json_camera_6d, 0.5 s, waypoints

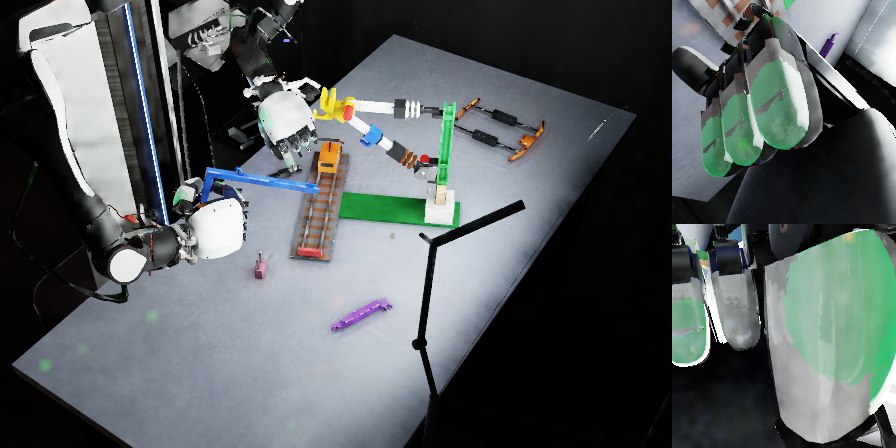R -219 -66 1334, -5 -86 51, -94 -12 -31, 12, tips 34 90 71, 35 53 75, 22 75 8, 38 73 -4, 53 71 -16. L -98 -126 1567, -22 78 58, 51 60 -62, 26, tips 27 -99 79, 26 -47 80, 19 -74 16, 36 -73 4, 52 -73 -7. Camera 1044, 0 -71 -70
{"right": {"position": [-0.219, -0.066, 1.334], "rotation": [-0.325, 0.494, 0.806, -0.944, -0.121, -0.306], "gripper": 0.012, "thumb": [0.034, 0.090, 0.071], "index": [0.035, 0.053, 0.075], "middle": [0.022, 0.075, 0.008], "ring": [0.038, 0.073, -0.004], "little": [0.053, 0.071, -0.016]}, "left": {"position": [-0.098, -0.126, 1.567], "rotation": [0.833, -0.161, 0.529, 0.508, 0.599, -0.619], "gripper": 0.026, "thumb": [0.027, -0.099, 0.079], "index": [0.026, -0.047, 0.080], "middle": [0.019, -0.074, 0.016], "ring": [0.036, -0.073, 0.004], "little": [0.052, -0.073, -0.007]}}

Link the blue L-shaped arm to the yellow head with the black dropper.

{"right": {"position": [-0.219, -0.066, 1.334], "rotation": [-0.325, 0.494, 0.806, -0.944, -0.121, -0.306], "gripper": 0.000, "thumb": [0.034, 0.091, 0.071], "index": [0.035, 0.053, 0.075], "middle": [0.022, 0.075, 0.008], "ring": [0.038, 0.073, -0.004], "little": [0.053, 0.071, -0.016]}, "left": {"position": [-0.101, -0.104, 1.587], "rotation": [0.847, -0.147, 0.511, 0.486, 0.604, -0.631], "gripper": 0.032, "thumb": [0.027, -0.099, 0.079], "index": [0.026, -0.047, 0.080], "middle": [0.019, -0.074, 0.016], "ring": [0.036, -0.073, 0.004], "little": [0.052, -0.073, -0.007]}}
